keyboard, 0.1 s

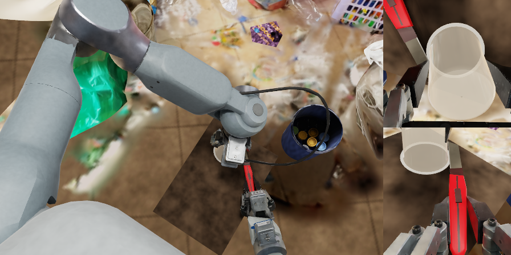R 170 1026 155, -8 56 83, 97 -15 19, 21. L 108 999 242, 0 100 0, -99 0 16, 64. Camera 1187, 0 96 29, 100 0 0

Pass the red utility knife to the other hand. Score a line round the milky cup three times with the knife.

R> x21 L> e6 x2
